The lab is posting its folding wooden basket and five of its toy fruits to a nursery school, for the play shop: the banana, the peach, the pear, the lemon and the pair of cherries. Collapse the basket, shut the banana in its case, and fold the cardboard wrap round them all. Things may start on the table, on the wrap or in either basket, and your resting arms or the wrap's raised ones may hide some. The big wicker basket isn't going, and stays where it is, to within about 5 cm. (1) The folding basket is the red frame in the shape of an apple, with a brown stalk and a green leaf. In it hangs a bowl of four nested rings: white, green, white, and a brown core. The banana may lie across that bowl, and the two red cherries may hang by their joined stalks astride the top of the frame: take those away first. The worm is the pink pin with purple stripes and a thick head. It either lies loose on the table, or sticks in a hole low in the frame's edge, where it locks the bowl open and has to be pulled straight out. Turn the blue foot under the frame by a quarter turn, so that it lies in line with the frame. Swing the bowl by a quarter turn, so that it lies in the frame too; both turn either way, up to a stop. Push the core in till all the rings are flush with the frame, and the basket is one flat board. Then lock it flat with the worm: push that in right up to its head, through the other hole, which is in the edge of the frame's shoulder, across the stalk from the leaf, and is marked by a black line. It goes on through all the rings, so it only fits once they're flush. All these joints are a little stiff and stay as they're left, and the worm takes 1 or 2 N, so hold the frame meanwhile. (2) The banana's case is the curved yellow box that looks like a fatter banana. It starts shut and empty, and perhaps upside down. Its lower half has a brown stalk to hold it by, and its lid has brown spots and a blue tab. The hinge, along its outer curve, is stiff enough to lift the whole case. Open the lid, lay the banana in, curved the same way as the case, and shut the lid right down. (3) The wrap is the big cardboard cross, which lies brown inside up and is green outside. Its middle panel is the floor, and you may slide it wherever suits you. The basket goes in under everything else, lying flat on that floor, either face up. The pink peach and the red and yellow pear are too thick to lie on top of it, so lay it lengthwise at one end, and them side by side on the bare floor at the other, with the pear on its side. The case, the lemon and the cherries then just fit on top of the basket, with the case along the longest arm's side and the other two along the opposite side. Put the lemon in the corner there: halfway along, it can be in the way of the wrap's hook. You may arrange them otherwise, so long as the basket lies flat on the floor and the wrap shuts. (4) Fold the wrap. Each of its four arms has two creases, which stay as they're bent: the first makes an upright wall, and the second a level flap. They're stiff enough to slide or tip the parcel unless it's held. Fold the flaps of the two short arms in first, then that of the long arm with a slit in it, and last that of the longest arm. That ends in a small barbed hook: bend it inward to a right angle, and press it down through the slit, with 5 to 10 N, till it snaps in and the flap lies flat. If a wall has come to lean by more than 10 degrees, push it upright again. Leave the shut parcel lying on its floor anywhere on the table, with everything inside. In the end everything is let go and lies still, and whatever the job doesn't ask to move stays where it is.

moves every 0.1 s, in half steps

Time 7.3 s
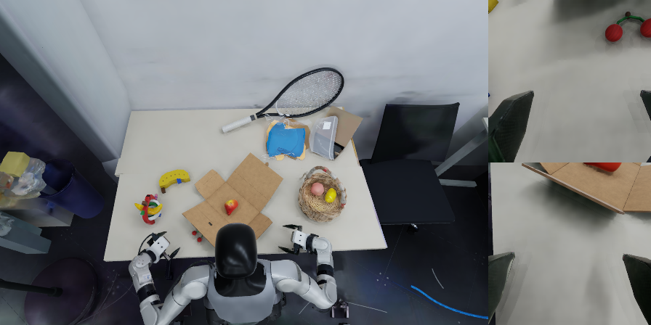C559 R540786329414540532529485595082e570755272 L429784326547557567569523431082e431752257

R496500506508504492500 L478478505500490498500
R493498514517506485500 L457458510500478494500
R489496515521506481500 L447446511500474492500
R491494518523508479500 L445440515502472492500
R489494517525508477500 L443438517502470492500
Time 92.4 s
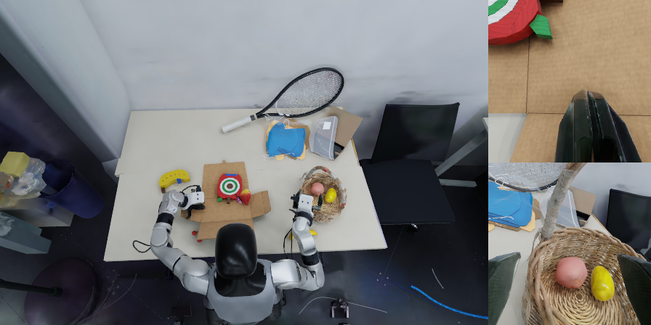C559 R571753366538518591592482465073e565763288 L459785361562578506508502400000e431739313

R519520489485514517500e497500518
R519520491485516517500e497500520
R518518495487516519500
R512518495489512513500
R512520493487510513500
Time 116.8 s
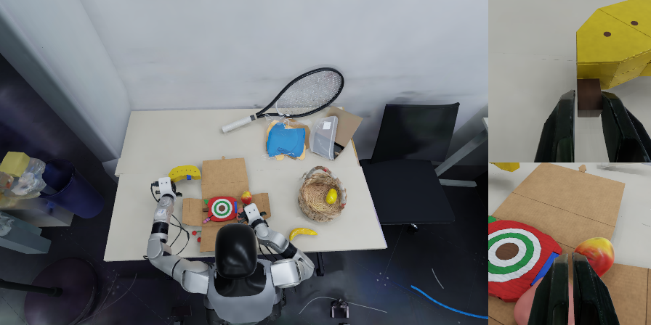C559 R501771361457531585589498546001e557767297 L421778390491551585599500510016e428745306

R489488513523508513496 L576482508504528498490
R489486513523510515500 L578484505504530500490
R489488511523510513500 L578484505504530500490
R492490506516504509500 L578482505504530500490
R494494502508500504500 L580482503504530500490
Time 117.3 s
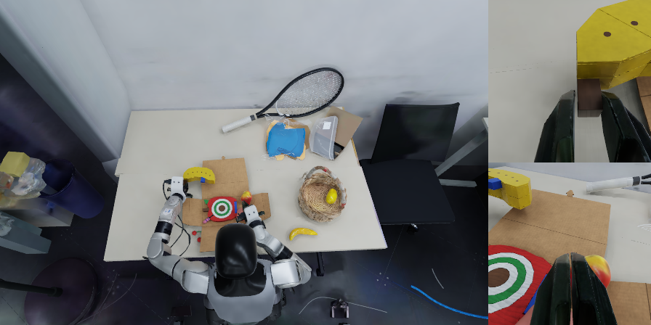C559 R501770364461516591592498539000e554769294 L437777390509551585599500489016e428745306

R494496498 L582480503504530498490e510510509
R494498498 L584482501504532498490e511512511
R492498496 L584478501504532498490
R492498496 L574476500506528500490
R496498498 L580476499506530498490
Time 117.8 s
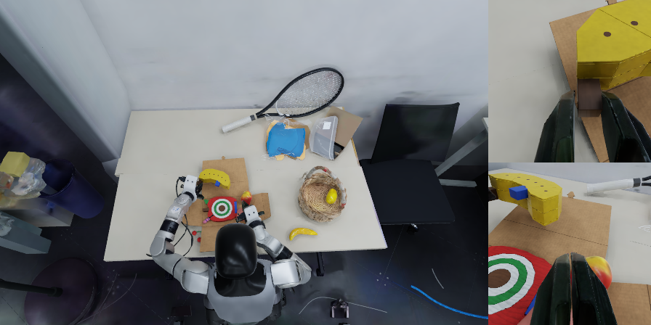C559 R500770364461515591592498540000e554769293 L455775389529551581594500466016e430746308

L584482495504532500490
L576482496504530500490
L574484494504530498490
L568484494502528498490
L564484494502526498490
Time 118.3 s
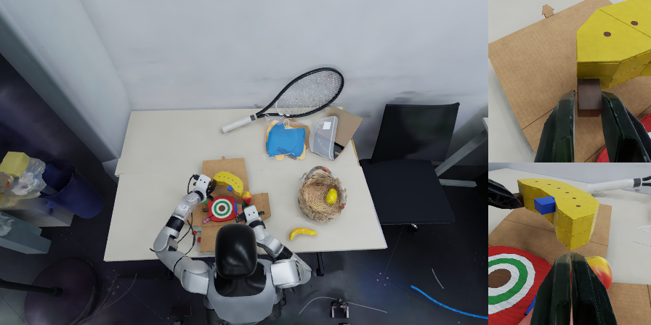C559 R500770364461515591592498540000e554769293 L470774387546551573585500447016e433746311

L546484497504520498490
L538486496504518498490
L536484498504516498490
L534482500504514498490
L528484502504512498490
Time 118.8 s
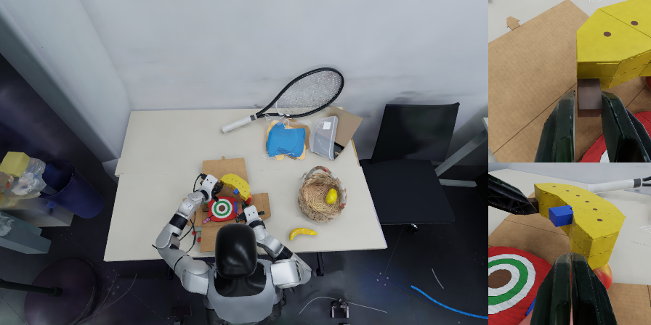C559 R500770363461515591592498540000e554769293 L478774385554552566578500437016e434746314

L524484501504510498490
L522484501504510498490
L522484501504510496490
L524484501504510496490
L520484503504508496490
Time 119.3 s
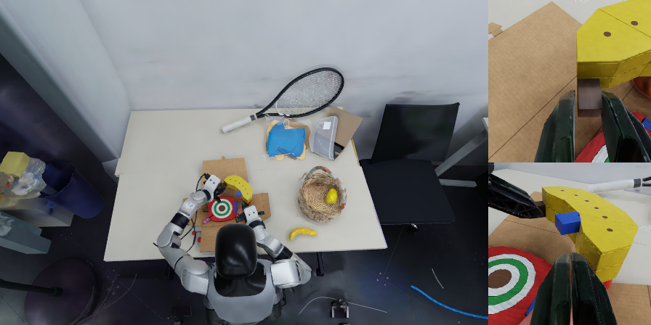C559 R500770363461515591592498540000e554769293 L481774384558552562573500432016e435745315

L514482505504504496490
L508484506
L508484506
L508484506
L508482506
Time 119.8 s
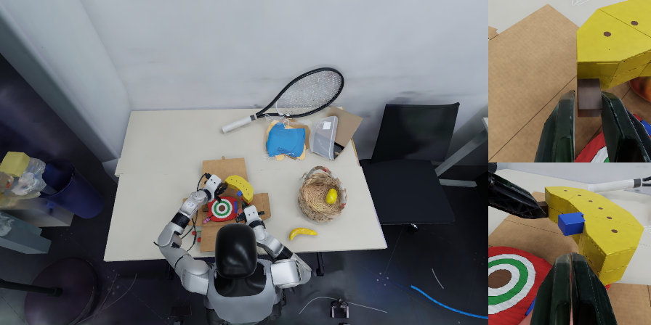C559 R500770363461515591592498540000e554769293 L482774384559552562572500431016e436745315

L506484506
L502488504
L502494502
hold
hold
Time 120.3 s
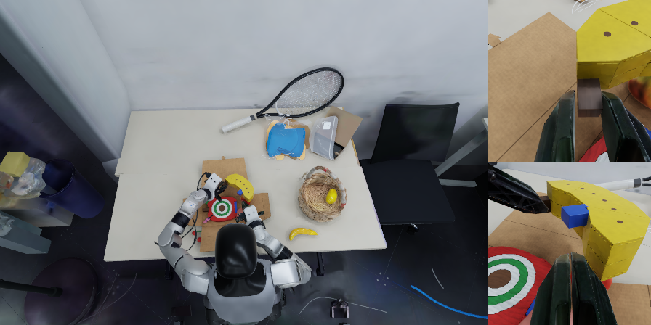C559 R500770363461515591592498540000e554769294 L483772385560550563572500431016e436745315

hold
R491502521
R481504543500498502500
R481498555
R489490553500500502500
R502466538
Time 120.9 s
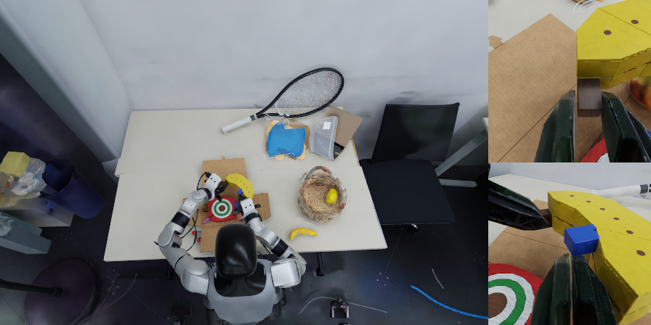C559 R496768371459514590591500542000e551768301 L483772385560549563573500431016e436745315

R512446527
R522430527
R532426534
R542440542
R549450549
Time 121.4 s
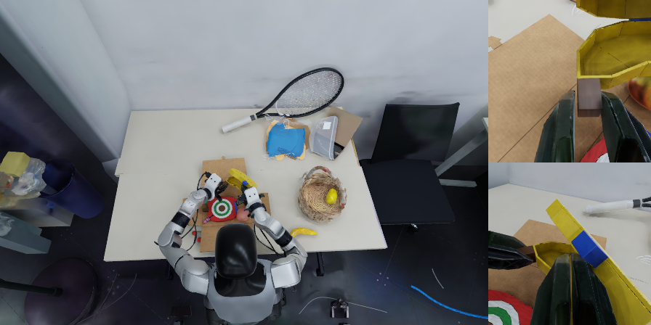C559 R500756378457513589590501543000e552764308 L483772385560549563572500431016e436745315

R557466557
R564480564498504498500
R563492556
R561496548
R554488505508502502500
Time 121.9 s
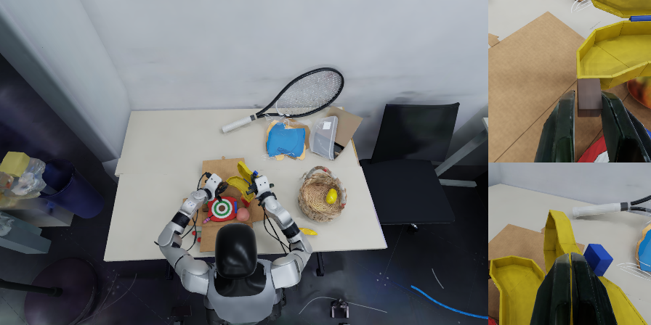C559 R511754387456515589590501544000e557760310 L483772385560550562572500431016e436745315

R548476469516500505500
R553476449522494507500
R555478449526488507500
R552482463524488505500
R556482465522490501514
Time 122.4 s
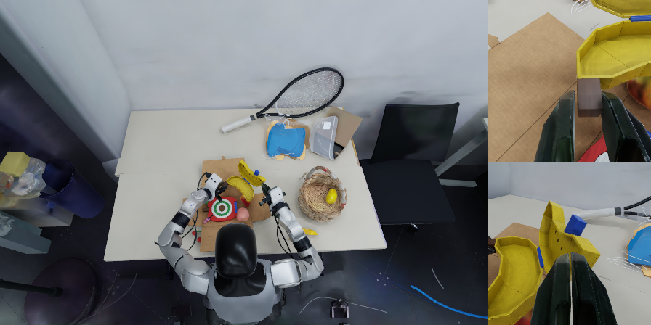C559 R521755376450504587587501550002e565761296 L483772385560550563572500431016e436745315

R562488464520490499508
R571500458516490497505
R549494477512494497500
R552494475510494493510
R560502467507494490510
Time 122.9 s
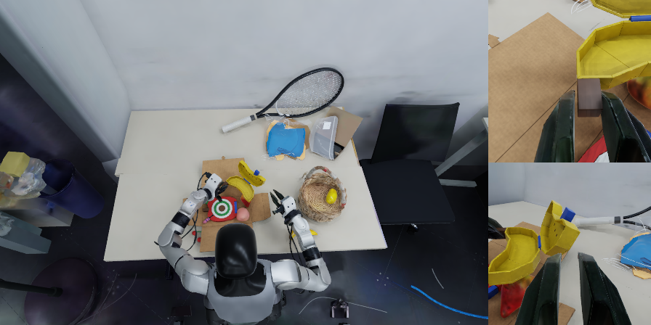C559 R532756367443498582582496557014e569759285 L483772385560550563572500431016e436745315

R575512458505492490506
R554500475504496492500
R556502473502496492513
R562510466499492488513
R577516458495492486507
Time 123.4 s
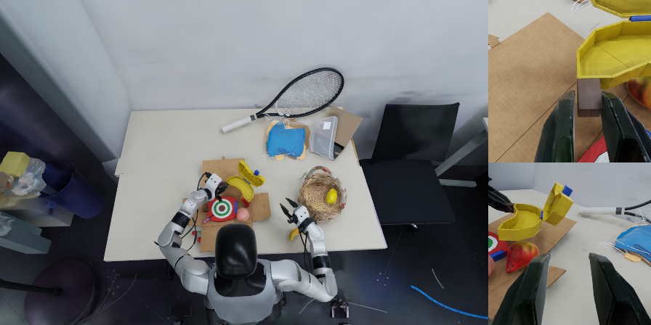C559 R543760358437503577577491563028e572755277 L483772385560550563572500431016e436745315

R558506473499496490500
R558508473495496488512
R564514468491494485512
R577524458487492481507
R558512473493496486500
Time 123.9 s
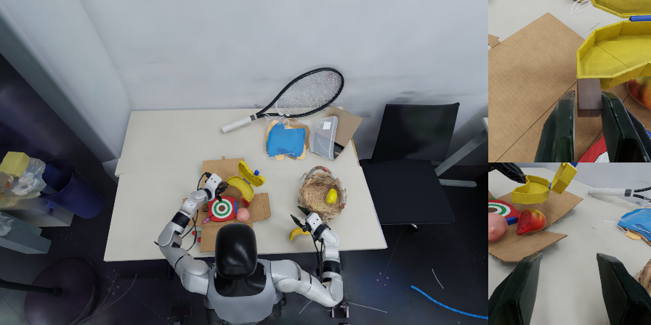C559 R554765350431514571571489570040e574750273 L483772385560550563572500431016e436745315

R560514473489496483511
R564522468483492479511
R568524468483494479506
R568528466479494477505
R568532464475492475500
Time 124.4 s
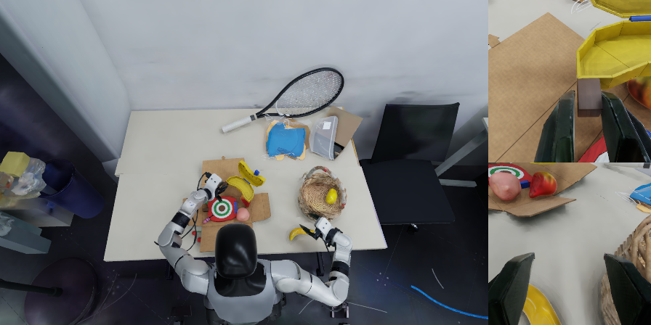C559 R564771342428533562562489578053e577746274 L483772385560550563572500431016e436745315

R556522475479496479500
R549522479481496481500
R543520480481496481500
R545522483481496481500
R535516486485498485500
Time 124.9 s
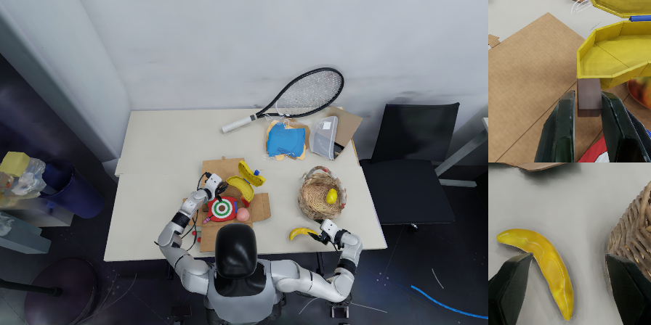C559 R572777337430550551556493583054e578743277 L483772385560550563572500431016e436745315

R531512490487500487500
R529510492489500487500
R528510494489500489500
R526508494491500489500e509476517
R526508494491500489500e509474515
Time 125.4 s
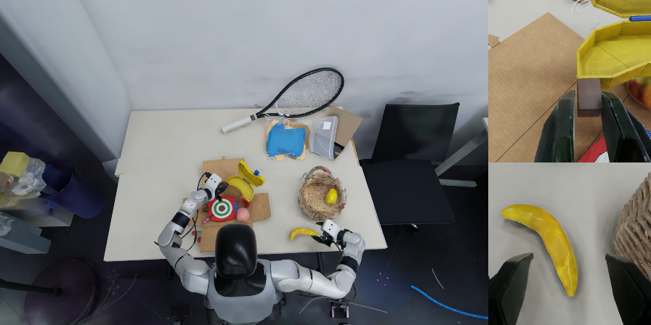C559 R574780334432559543551497586054e579741279 L483772385560550563572500431016e436745315

R524506493490502491500
R524508495492504494500
R522500499496504494500
R518496503498504494500
R516494503498504494500
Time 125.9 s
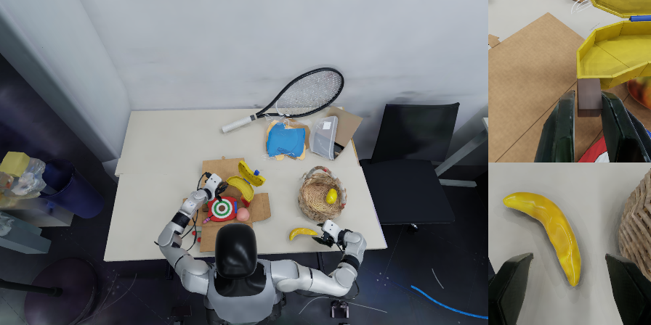C559 R576782333433562540550499586054e580739281 L483772385560550563572500431016e436745315

R516494503498504496500
R516496503
R516494503500504496500
R512496501
R508496500
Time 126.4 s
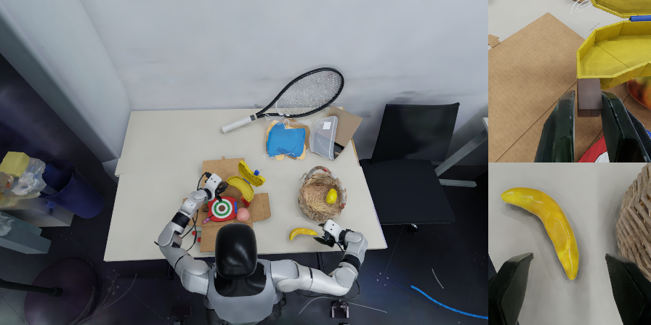C559 R577781333434564540551500586054e580739281 L483772385560550563572500431016e436745315

R506496504
R502496502
R500498502
hold
hold
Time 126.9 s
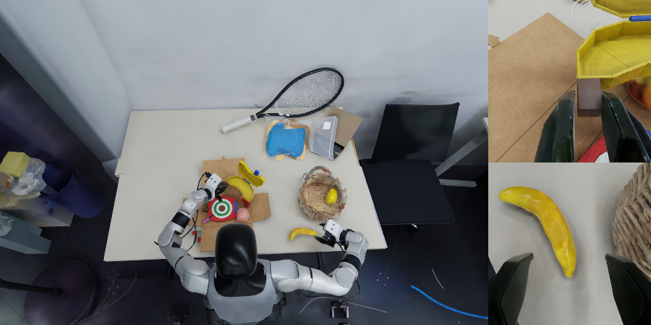C559 R578781334435564541552499586054e580739281 L483772385560550563572500431016e436745315

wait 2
R490518505
R479536511
R473552510500500500500
R472558506
R478550505
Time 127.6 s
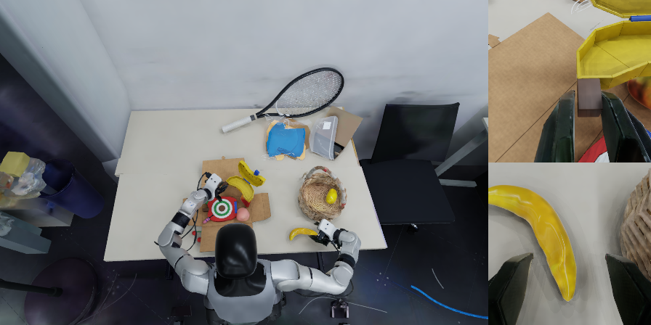C559 R573788337434562542552497585054e579743283 L483772385560550563572500431016e436745315

R484542501
R490528497
R494516494
R498510494498500502460
R496508496498500502460
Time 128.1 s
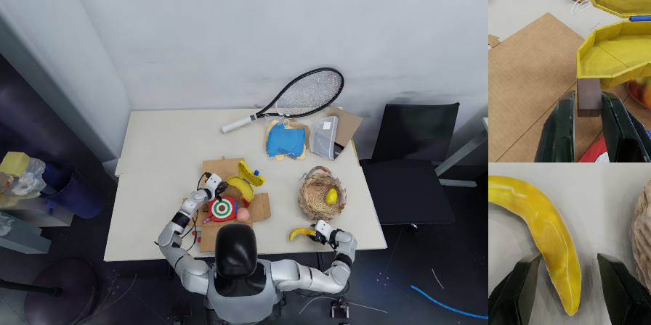C559 R572792337435563542552497585034e578746284 L483772385560550563572500431016e436745315

R498506496498500502467
R498506496498500500482
R498506496498500500484
R498504496498500500484
R498504496498500500484
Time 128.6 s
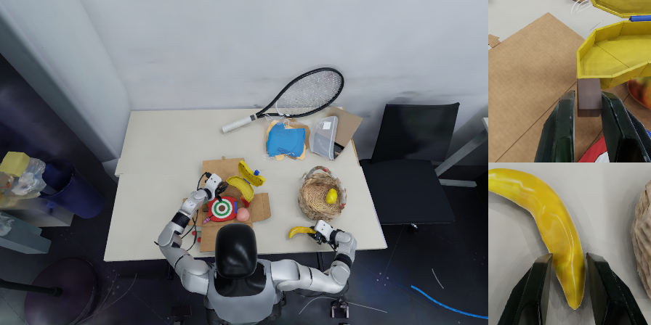C559 R572792337435563542552497585024e578746283 L483772385560550563572500431016e436745315

R498504496
R498504496
R498504496
R498504496
R498504496
R498504496
R498474496
R498444496
R496446504
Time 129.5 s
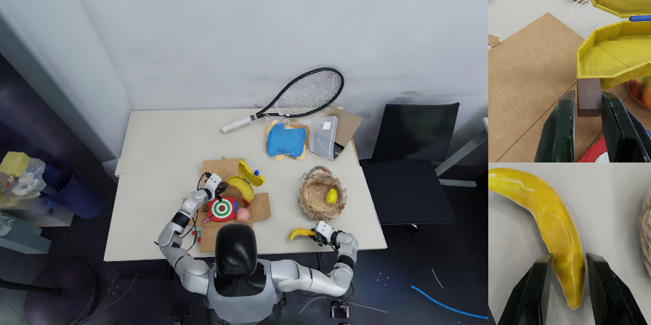C559 R572789335435565539552500585024e579742281 L483772385560550563572500431016e436745315

R487434523516504507490
R480428527520506509490e509458486
R464428536529512516490e505468478 L494504500
R447434549539516522490 L488508501502502500490
R437442554541518524490 L486510501504504500490
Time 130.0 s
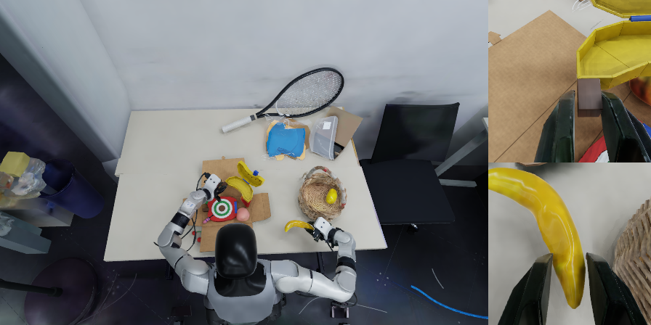C559 R565777340433552554559492580024e580736276 L482773385560549563572500431016e436746315

R437444552537518520490 L488510501
R445452543529516516490 L492510500502504500490
R444456539521516515490 L492512498
R440458541519516513490 L492514500502504498490
R442460537517516513490 L492514498
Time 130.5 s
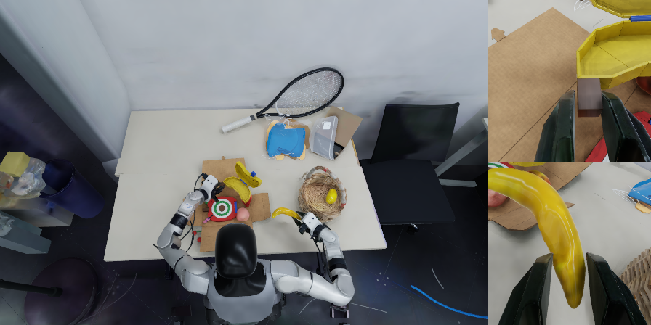C559 R552769349437534570570486570023e579738274 L479774385562547563571501429016e435746314

R438464536513516513490 L496508500
R434466536509516511490 L502504498
R438470530505512510490 L502504498
R438474528502512508490 L502504498
R434476532500514506490 L504502496
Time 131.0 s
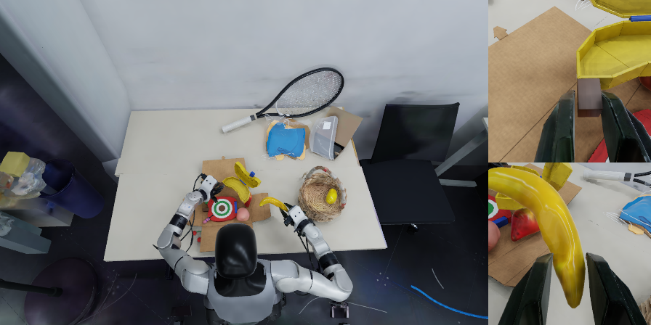C559 R539763357443526578578487561023e579740278 L479775385562547563571501429016e435747314

R442480527500510504490 L504504496
R442486525496510502490 L504502498
R438488528492514502490
R449490519494510502490
R451500513488510499490
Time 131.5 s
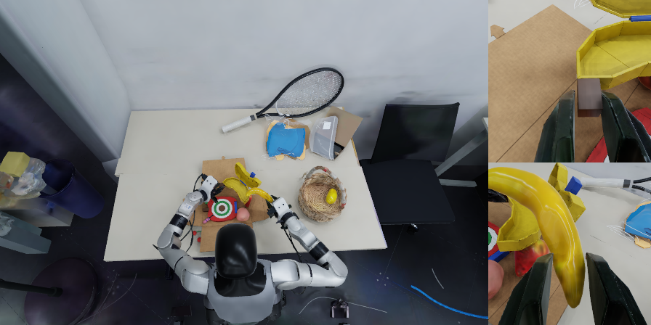C559 R527760363450528582583489554023e578743290 L479775385562547562570501429016e435747314

R449498519488512499490
R434490526486512497490
R437504522480512495490
R441510519477512491490
R449516521475514489490
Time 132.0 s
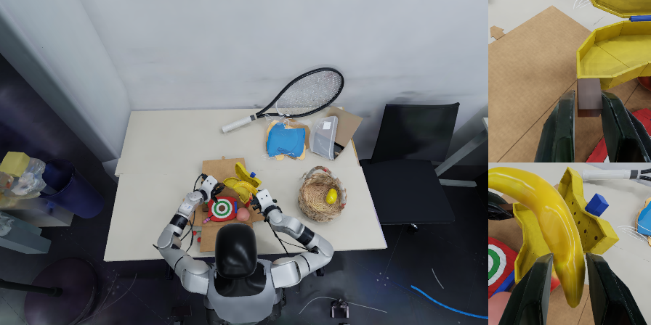C559 R512757369458538583587492548023e570748308 L479775385563547562570501429016e435747314

R453518519475514487490
R459516518477512489490
R469512516481510489490
R475508515484510491490
R477504513486508493490
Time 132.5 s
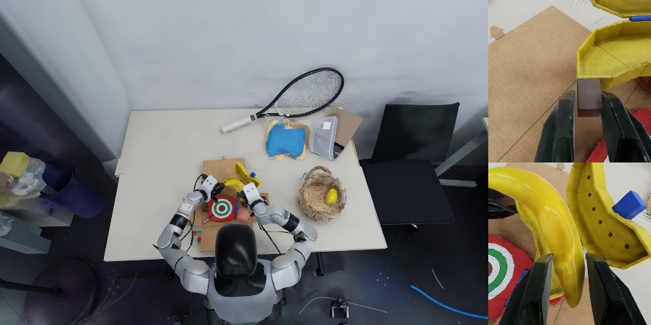C559 R504761372468554578590492542023e559748321 L479775385563547562570501429016e435747314

R479502511490506493490
R483498511492504496490
R481496509494504496490
R481494509494504496490e463502518
R479492509494504498490e461504518
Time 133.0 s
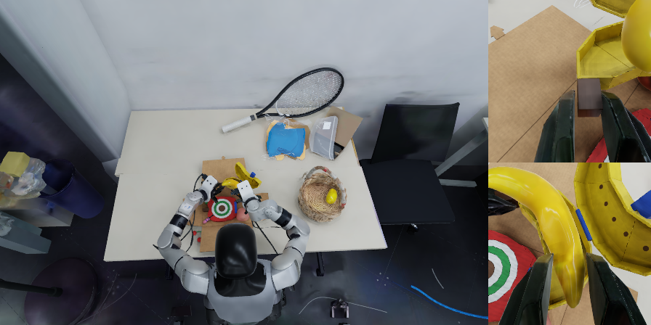C559 R501764373474562574591490540023e552747325 L479775385563547562570501429016e435747314

R485488511
R493482512
R494480508
R492478506
R492478506
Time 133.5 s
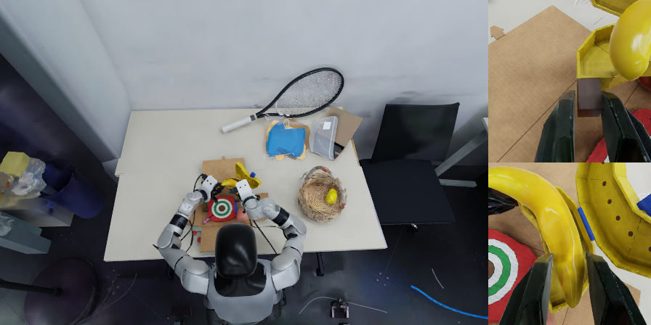C559 R500764373476563574592490539023e550748325 L479775385563547562570501429016e435747314

R492478506
R494486504
R496492502
R498496502
hold
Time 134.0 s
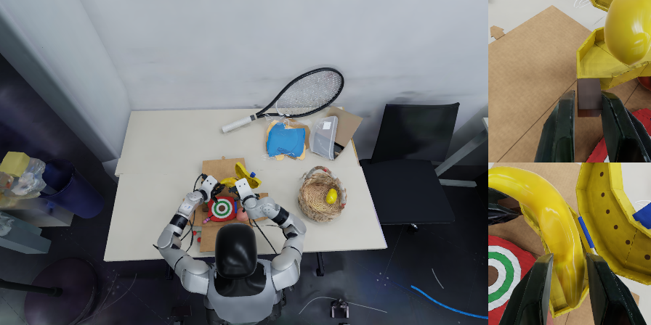C559 R500762374475562575592490539023e549747326 L479775385563547562570501429016e435747313

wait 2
R500504502496504502490 L494500492500488500490
R500508502494508504490 L489500483500476500490
R502516502494510506490 L490498473498468498490
R504520502496510506490 L489490475500466496490
R506528504496506504490 L495488484500478496490
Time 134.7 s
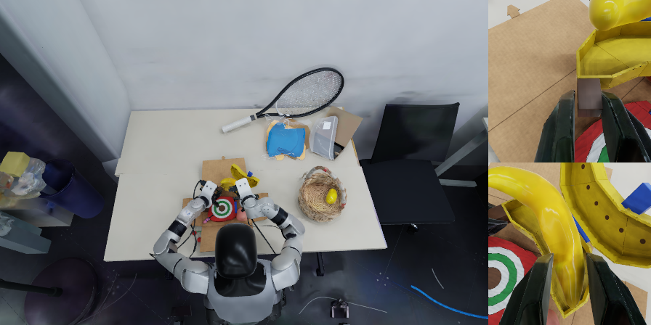C559 R499764374476564573594495535023e548749325 L477777381550549572582501443016e432749309

R506532506e495526486 L498490494502490498490
R504536504e495528486 L498492500
R508534502 L496496502
R510526505 L498498500
R504522500 L496498500
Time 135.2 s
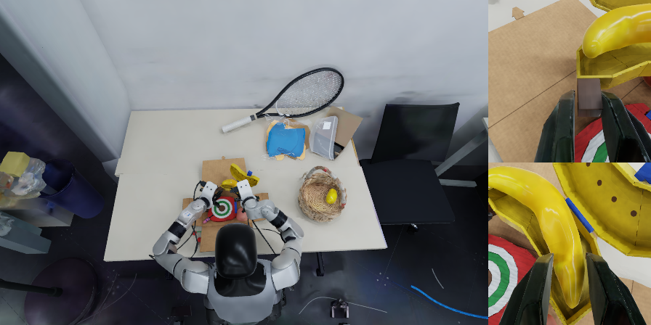C559 R500770375476564573594496534023e548753323 L477776381548548573583501445016e431749308

R500514498
R500512496
R500508496500500498514
R500508496500500498507
R500508496
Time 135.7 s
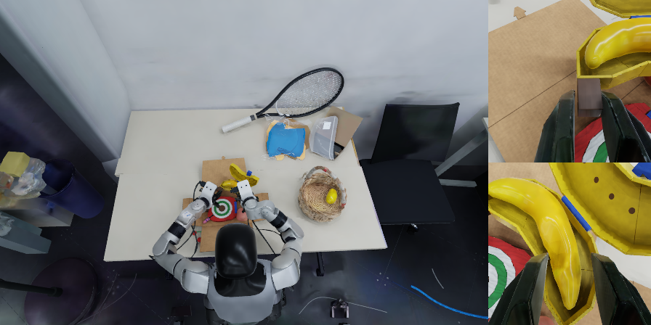C559 R500771376477563574594495533031e548753323 L477775380548548574583501445016e431749308

R498508494
R498506496
R498504498
hold
hold
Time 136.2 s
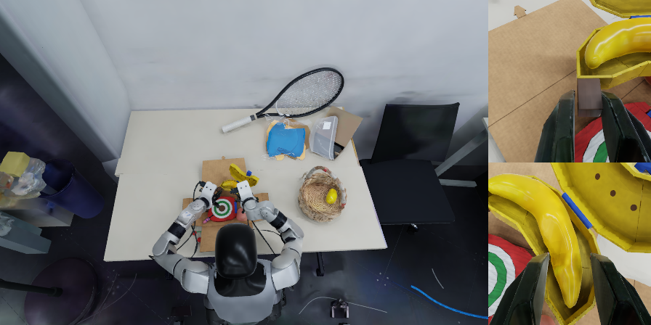C559 R500771375477563574594495533030e548753323 L476776380548548574584501445016e431749308

hold
R498472496500492500500
R496442492502484502500
R498444494502486502500
R504452498513486511500
R510456501525484517500
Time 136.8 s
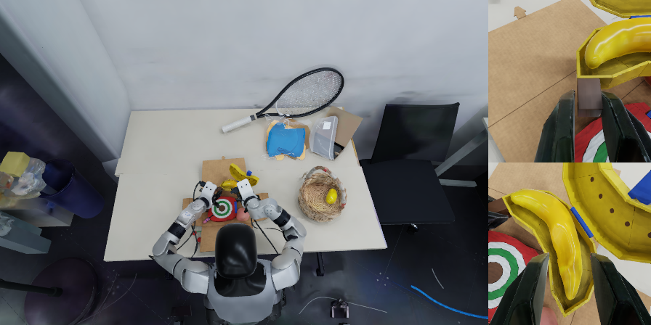C559 R500764373468561573590496543030e551750323 L476775380548548574584501445016e431749308

R518454507537484522500
R517454511541486524500
R519456515543486525500 L502500496500502500490
R521454519543486523500 L504500492500506500490
R523454523541484518491 L505500490500508500490
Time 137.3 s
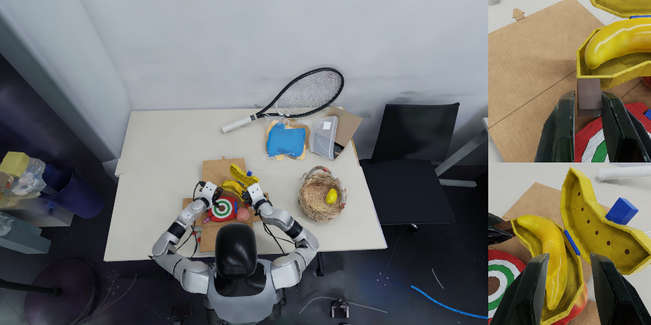C559 R504759374450535579585500553028e561754313 L477775380549547573583501444016e431749307

R524454527541482516491 L505502488500510500490
R530460534535478512487 L505506486498510502490
R536466540530478506491 L505506486498510502490
R535470546518474497490 L503508490498508502490
R531476546508476492494 L500508494
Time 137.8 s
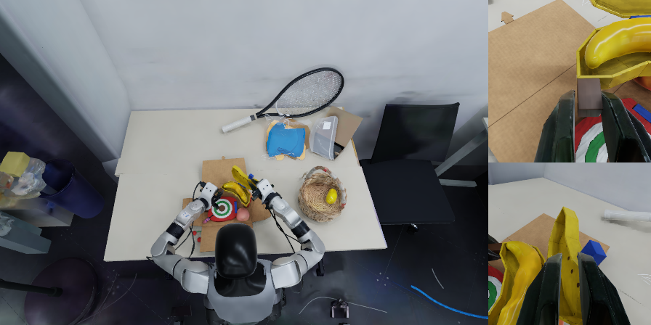C559 R508754381433516573573494568008e565752311 L478774378554547570579500439016e430748307

R526480536504484494500 L498508496
R520492531496486492494 L498508498
R512494527491486487494 L496510498
R514492531491486485500 L498508498
R515500523491490489500 L500504498
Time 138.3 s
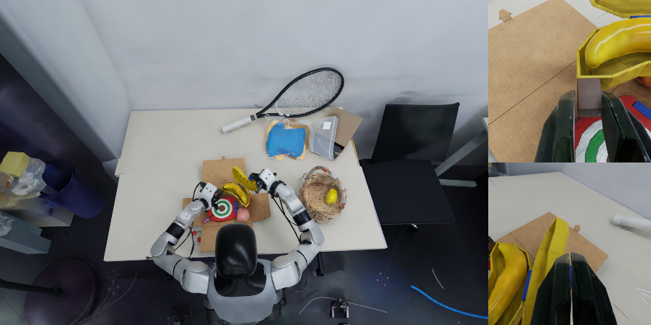C559 R510752387425524562562492578000e564745318 L478775378554548569579501438016e430748307

R515502521489492489500
R509498521487492489500
R507496522487492489500
R509500523485492489500
R509502515488496491500
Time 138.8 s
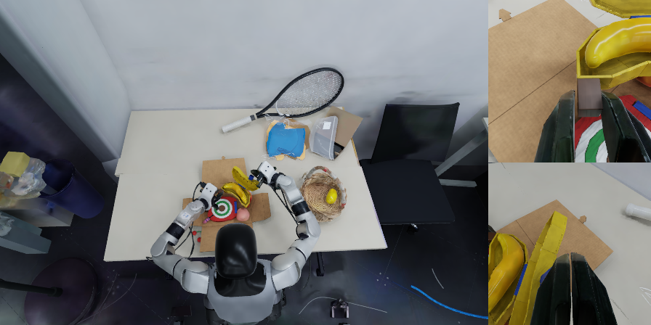C559 R510752390422536552554495584000e561740323 L478775378554548569579501438016e430748307

R509500511494500496500
R508496504
R506488506
R504486506
R504486506
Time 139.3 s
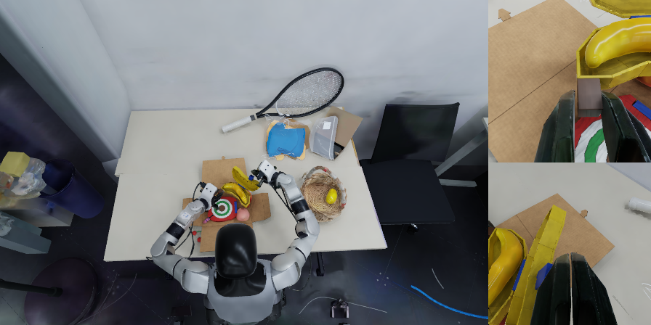C559 R510753390423538551553496584000e560739324 L478775378554548569578501438016e430748307

R506488506
R504492504
R504494502
R502494502
R502496502
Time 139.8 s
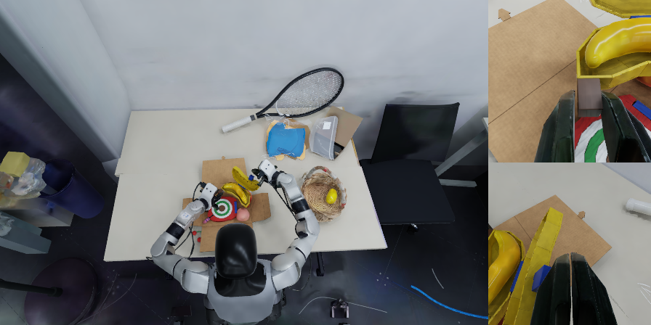C559 R510752391423538551554496584000e560739324 L478775378554548569578501438016e430748307

hold
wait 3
R510526509
R517552519498502502500
R506572504
R489584483
